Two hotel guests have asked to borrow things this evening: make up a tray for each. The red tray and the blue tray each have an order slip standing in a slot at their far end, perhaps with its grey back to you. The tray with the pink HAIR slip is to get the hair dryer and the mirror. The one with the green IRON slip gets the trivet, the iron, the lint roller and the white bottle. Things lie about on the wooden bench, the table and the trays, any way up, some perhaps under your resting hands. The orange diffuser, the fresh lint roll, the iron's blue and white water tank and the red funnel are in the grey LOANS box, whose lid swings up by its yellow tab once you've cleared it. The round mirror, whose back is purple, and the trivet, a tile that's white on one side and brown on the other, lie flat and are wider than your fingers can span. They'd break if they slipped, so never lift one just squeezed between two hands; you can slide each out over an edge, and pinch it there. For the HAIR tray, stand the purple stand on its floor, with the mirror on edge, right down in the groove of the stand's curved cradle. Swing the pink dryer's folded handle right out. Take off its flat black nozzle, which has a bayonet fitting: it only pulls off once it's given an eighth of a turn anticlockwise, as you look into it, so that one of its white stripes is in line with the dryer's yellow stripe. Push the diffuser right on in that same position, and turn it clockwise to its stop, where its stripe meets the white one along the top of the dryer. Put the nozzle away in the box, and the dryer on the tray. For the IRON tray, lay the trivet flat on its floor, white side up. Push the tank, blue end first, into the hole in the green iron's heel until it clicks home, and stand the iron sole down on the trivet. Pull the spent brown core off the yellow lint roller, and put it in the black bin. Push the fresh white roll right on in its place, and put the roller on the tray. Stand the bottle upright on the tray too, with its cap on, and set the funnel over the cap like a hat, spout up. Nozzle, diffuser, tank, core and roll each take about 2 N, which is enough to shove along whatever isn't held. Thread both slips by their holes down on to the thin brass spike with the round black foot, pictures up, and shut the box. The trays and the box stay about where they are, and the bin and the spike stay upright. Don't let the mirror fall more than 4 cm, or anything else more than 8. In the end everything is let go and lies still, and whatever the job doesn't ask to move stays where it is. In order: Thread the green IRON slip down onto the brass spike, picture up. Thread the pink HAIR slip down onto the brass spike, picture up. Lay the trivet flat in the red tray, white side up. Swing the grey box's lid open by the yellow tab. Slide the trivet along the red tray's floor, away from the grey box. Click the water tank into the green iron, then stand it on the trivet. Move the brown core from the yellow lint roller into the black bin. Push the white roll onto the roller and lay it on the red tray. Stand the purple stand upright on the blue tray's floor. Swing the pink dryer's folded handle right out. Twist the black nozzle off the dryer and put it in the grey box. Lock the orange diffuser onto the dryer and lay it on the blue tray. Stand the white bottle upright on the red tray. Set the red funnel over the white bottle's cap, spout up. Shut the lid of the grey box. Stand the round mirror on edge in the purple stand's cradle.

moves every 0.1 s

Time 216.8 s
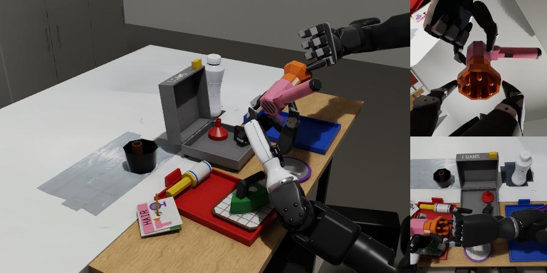C528 R548570450423518439543443430064e613579542 L537578438529408528425496566041e589630371

R501499504500500500515 L497501498
R502499503 L498501499
R506492511 L499501499
R511485519
